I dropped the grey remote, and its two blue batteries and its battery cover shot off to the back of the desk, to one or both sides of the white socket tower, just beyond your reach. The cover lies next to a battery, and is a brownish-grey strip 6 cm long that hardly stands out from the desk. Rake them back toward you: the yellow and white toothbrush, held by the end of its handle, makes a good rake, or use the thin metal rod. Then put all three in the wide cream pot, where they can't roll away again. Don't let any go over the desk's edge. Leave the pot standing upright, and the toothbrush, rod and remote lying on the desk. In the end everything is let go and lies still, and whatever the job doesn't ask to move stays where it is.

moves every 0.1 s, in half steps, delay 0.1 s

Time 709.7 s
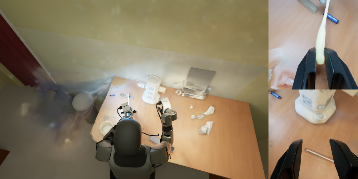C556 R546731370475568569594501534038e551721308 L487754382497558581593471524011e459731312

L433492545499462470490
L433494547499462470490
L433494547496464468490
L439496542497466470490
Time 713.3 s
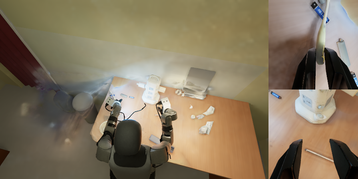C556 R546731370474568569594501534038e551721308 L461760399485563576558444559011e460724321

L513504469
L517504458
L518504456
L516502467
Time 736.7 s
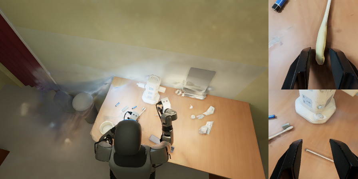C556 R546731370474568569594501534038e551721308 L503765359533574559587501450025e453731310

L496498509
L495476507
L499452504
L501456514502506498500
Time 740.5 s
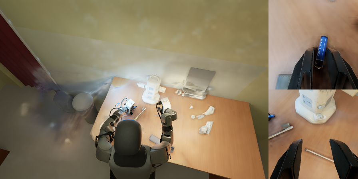C556 R546731370474568569594501534038e551721308 L500765386555565553570499429013e457719324

L501506496498502502490
L501506494498502502491
L499508494498500502491
L501486496
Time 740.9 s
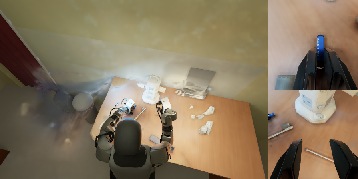C556 R546731370474568569594501534038e551721308 L500765386555565553570499428010e457719324

L501466496
L494460487
L490460479497498496491
L472450458496496499491
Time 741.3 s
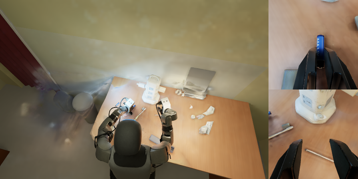C556 R546731370474568569594501534038e551721308 L498762385553567552570501428009e452718324

L457442441492494499491
L448428428492494499491
L449420424492494499491
L445418421492494501491
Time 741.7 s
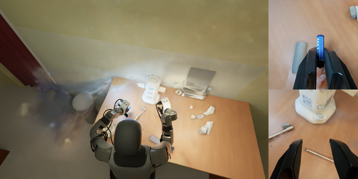C556 R546731370474568569594501534038e551721308 L488753376548571552574500432009e440717319

L441420421492494501491e452496462
L439424424494494501491e459492463
L436424430494494501491
L449440446496496501491
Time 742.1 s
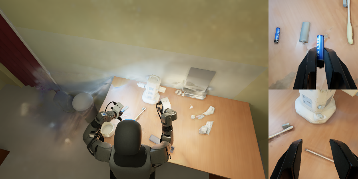C556 R546731370474568569594501534038e551721308 L476740363543574552577500436009e431715313

L470458457496498499491
L485478476e472472481
L494490487e481478487
L501498496
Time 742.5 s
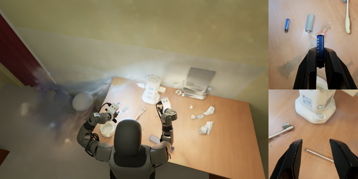C556 R546731370474568569594501534038e551721308 L470733357540576552578501438009e425710309

L506500497497500494491
hold
hold
hold
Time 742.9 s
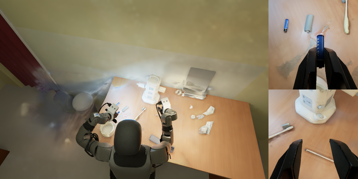C556 R546731370474568569594501534038e551721308 L470733357541575551578500438009e425709309

hold
hold
hold
hold
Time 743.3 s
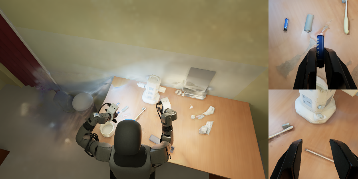C556 R546731370474568569594501534038e551721308 L470733357541575551579499438009e424709308

hold
L488506488
L475514476
L461520463
L452518460509500502491e469496418
L446518459511500502491e470492406
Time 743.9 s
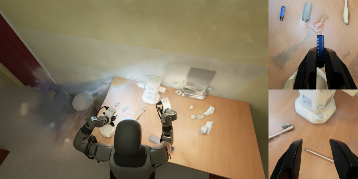C556 R546731370474568569594501534038e551721308 L465738350542577548579495439009e422711300

L449516465513502502491
L451516468513502502491
L453516474513502504491
L465532484504502509491
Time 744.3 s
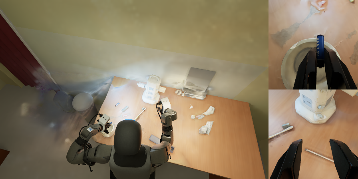C556 R546731370474568569594501534038e551721308 L456744341542577548579494439009e418710284

L474546491495502515491
L487566494480502522491
L490580492468502526491
L494572489470500524491
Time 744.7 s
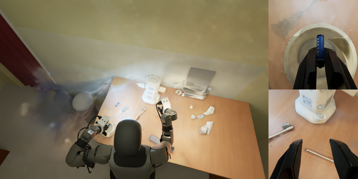C556 R546731370474568569594501534038e551721308 L453751340537581545579499438009e418710282

L494564479471500520491
L496540478482500511514
L497520486489500506512
L500510488494500503509
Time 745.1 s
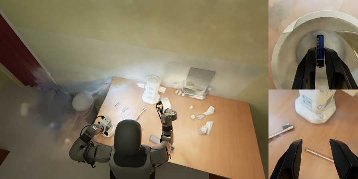C556 R546731370474568569594501534038e551721308 L452759339528590534579499438016e419712289

L501506492
L501506494
L501504496
L501474496512502490500
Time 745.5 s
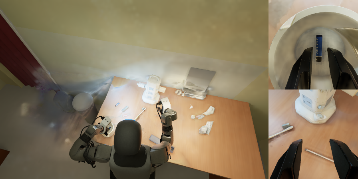C556 R546731370474568569594501534038e551721308 L452760339527590533579498439020e419712289

L502444498525502481500
L503414508538502475500
L506398521546500471500
L513426536533502482500
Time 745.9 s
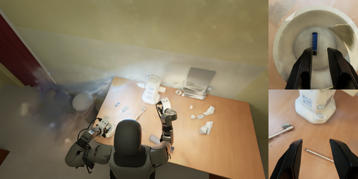C556 R546731370474568569594501534038e551721308 L451753336537583542579495439020e418708282

L520458551520504496500
L534486561505506503500
L538512552491504504500
L540520552485504505500
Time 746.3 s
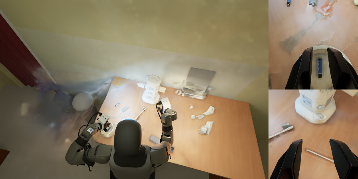C556 R546731370474568569594501534038e551721308 L457743347542574552577501436020e418708286

L523526526485502505500
L523532526485502505509
L528532540489504506509
L538524562493504507505
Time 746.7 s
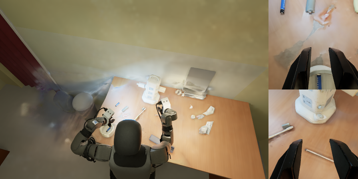C556 R546731370474568569594501534038e551721308 L464745354544577547575498433026e421711299

L518528543492502510500
L520528543492502510509
L524526555495502507509
L535524567497502507505
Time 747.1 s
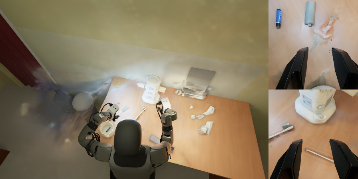C556 R546731370474568569594501534038e551721308 L470749363543580542572497431035e428713310

L520522553497500507500
L519522547497502507509
L519518545499502506509
L519514547501502506505
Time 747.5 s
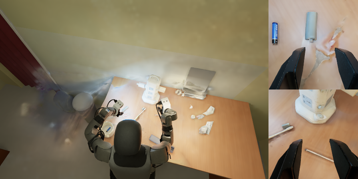C556 R546731370474568569594501534038e551721308 L476753372542582538571496430043e436713319

L513512540
L510508535
L509502529503502504500
L506496523
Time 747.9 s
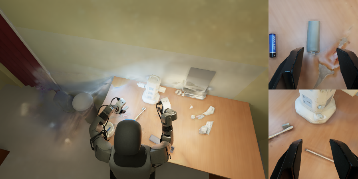C556 R546731370474568569594501534038e551721308 L479757377541584537571496430046e441712323

L506498519
L508500519
L508500521
L508498521
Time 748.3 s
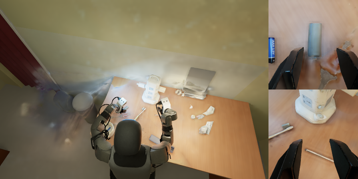C556 R546731370474568569594501534038e551721308 L480759378540584536571496429046e444712325

L508498519
L505492515
L503490514
L504486511504502501500
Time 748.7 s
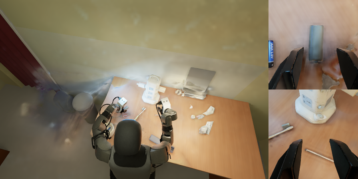C556 R546731370474568569594501534038e551721308 L480761380540584536571496429046e446712325

L502486512504502501500
L504486511504502501500
L504488509506502501500
L503490508
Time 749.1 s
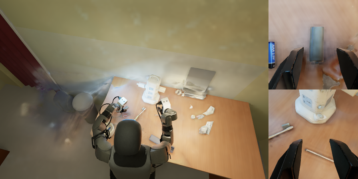C556 R546731370474568569594501534038e551721308 L480760380540584536570497429046e446712326

L503492506
L501496504
L502496502
L500500502
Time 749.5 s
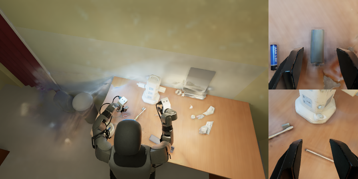C556 R546731370474568569594501534038e551721308 L481759381540584537570498429046e446711326

hold
L503508504
L503518508
L502532510498500502496
L499542508
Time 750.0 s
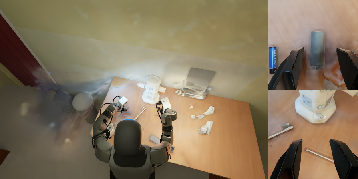C556 R546731370474568569594501534038e551721308 L482761382541583538570498429045e447712326

L497536505
L494528503
L494518499500500500460
L495512497498500500460
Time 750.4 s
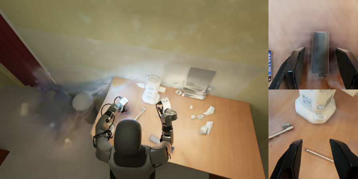C556 R546731370474568569594501534038e551721308 L482765383540583538570499429035e450713327

L497508494498500500472
L495508495498500502477
L497508494498500502477
L499508494498500502477
L497488494
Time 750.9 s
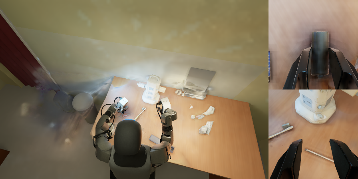C556 R546731370474568569594501534038e551721308 L482766383541583538570498429023e450713326

L497468494
L495462485
L496460478
L484450456503500493490
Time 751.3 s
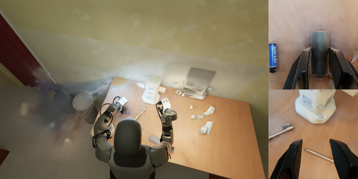C556 R546731370474568569594501534038e551721308 L479762382538585537570500429023e446712325

L472442436501500494490
L466426423502500491490
L469418420502502491490
L466418417502502491490
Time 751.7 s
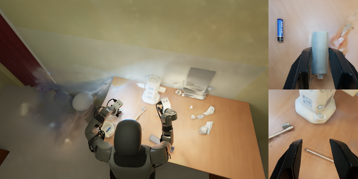C556 R546731370474568569594501534038e551721308 L471754371537585538572499430023e434711318

L464416415505502493490
L462420417505502493490
L461420422505502493490
L471436444505500493490
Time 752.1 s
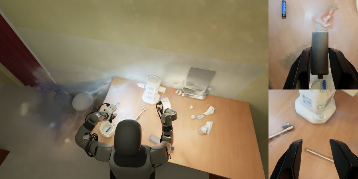C556 R546731370474568569594501534038e551721308 L462742356539584539572499431023e423708307

L483450461505500493490
L495470483505500493490
L497484494e491482485
L500492500e495486495
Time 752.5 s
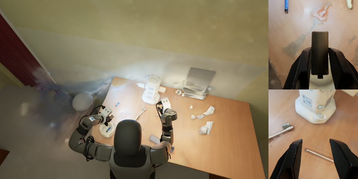C556 R546731370474568569594501534038e551721308 L459734349540582541572499431023e419704300

hold
hold
hold
hold
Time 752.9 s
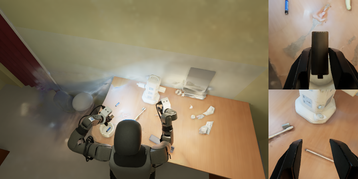C556 R546731370474568569594501534038e551721308 L459734349541582541572499431023e418703299

hold
hold
hold
hold
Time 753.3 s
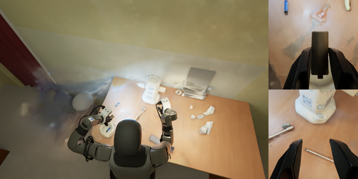C556 R546731370474568569594501534038e551721308 L459734349541581541572498431023e418703299

L492510489498498502490
L485522476496496503490
L477534462499494504490
L472538456501494504490e490506433
L473530466505494505490e493504438
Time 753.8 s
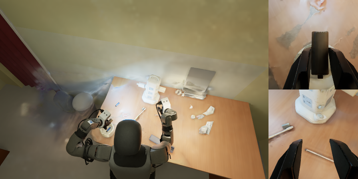C556 R546731370474568569594501534038e551721308 L456740342539584537575495434023e417704293

L483536485503498508490
L489548494500500510490
L493570495487502517490
L495582493477500520490
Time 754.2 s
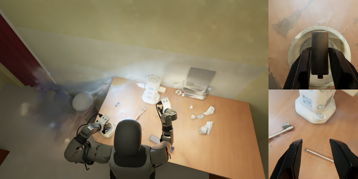C556 R546731370474568569594501534038e551721308 L453747339535586538576498435023e417705288

L497570492477500520490
L495562483479500516490
L493538485486500511514
L492520491493500507509
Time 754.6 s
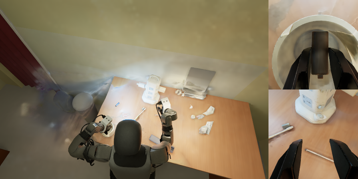C556 R546731370474568569594501534038e551721308 L453757339527592528576497435023e419709293

L495508497497502505506
L498504498
hold
hold
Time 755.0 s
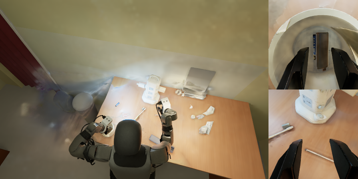C556 R546731370474568569594501534038e551721308 L452759338526593526576497435031e419709294

L500472498509500494500
L500442500520500486500
L507416503526502477500
L514402512532502474500
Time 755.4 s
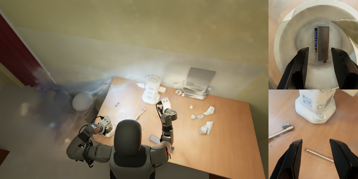C556 R546731370474568569594501534038e551721308 L450755336527591530577498436031e417706290

L516428532527500481500
L516458544520498488500
L519486561511494494500
L517504568506490497500
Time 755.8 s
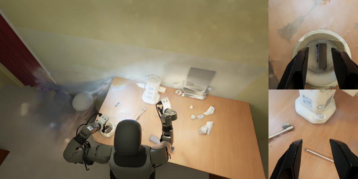C556 R546731370474568569594501534038e551721308 L453743342536582544577501436031e416704287

L515510560502490498500
L514524554498490498500
L515526560498490498500
L512526567500490500500
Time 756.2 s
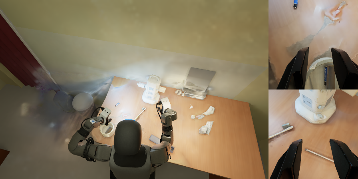C556 R546731370474568569594501534038e551721308 L457743355536579549580502440031e419707298

L507530570500488502500
L507530572503488504500
L509528574505490503500
L510526575505492503500
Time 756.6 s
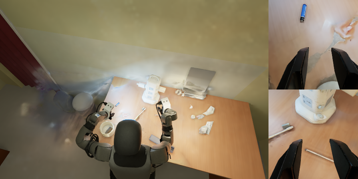C556 R546731370474568569594501534038e551721308 L460748367533579552583502445031e425711308

L508524578506492501500
L510522575506492501500
L503514550504494501500
L504512542505496503505
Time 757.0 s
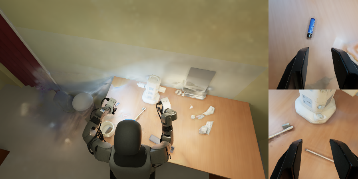C556 R546731370474568569594501534038e551721308 L462753380530578555586503449031e432713316

L505510540506496501505
L512508543506498501500
L507504537506498501500
L508502531
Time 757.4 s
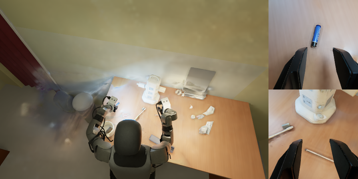C556 R546731370474568569594501534038e551721308 L462756385528577557587504451036e437714319

L509500527
L508496521
L508496519506500499500
L509498517
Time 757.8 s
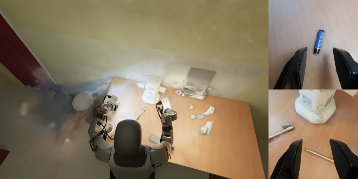C556 R546731370474568569594501534038e551721308 L463758388527577557588505452036e440714321

L511500518
L509498517
L509494515
L510488512
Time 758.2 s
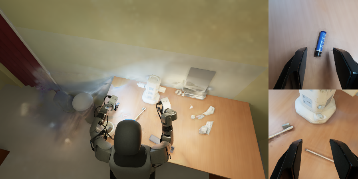C556 R546731370474568569594501534038e551721308 L463760390527577558588505453036e441714322

L510488510
L512486508
L512486508
L514486508
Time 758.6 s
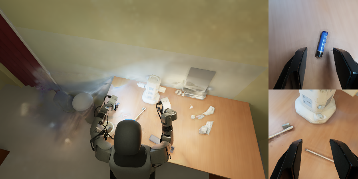C556 R546731370474568569594501534038e551721308 L463760390527577558588505453036e442714322

L511488506
L507492505
L504496501
hold
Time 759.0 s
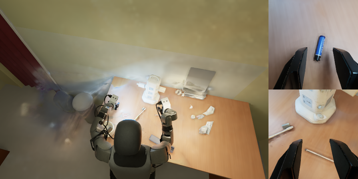C556 R546731370474568569594501534038e551721308 L464759391528576559588505452036e442714323

hold
hold
hold
L499510504
L499520506
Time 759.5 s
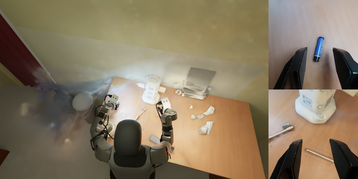C556 R546731370474568569594501534038e551721308 L464759391528575559587505452036e442714323

L498534509500500502495
L498540509500500502495
L497532507
L492524503
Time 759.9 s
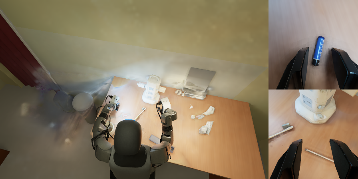C556 R546731370474568569594501534038e551721308 L465764392528575559587505452031e445715324

L494512501500500502468
L496506501500500502468
L495506497498500502483
L497506496498500502490
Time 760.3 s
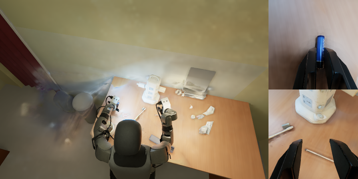C556 R546731370474568569594501534038e551721308 L465766393529575560587505451010e447715324

L497506496498500500490
L497506496498500500490
L498486498
L497466496
